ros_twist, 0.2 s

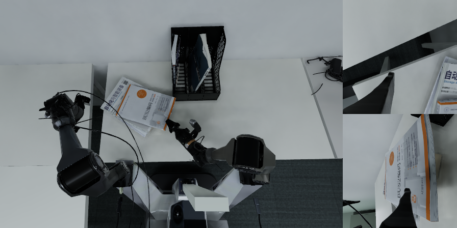R 219 63 84, 74 57 -36, -15 -38 -91, 67. L 243 457 177, 17 21 -96, 95 -31 10, 101. Camera -18 56 901, 34 1 -94, -2 -100 -2

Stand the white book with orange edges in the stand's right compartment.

right_twist: {linear: {x: 0.014, y: 0.024, z: -0.008}, angular: {x: 0.01, y: -0.01, z: -0.01}}
right_gripper: {position: 0.067}
left_twist: {linear: {x: 0.003, y: 0.002, z: 0.000}, angular: {x: 0.01, y: -0.01, z: 0.01}}
left_gripper: {position: 0.101}
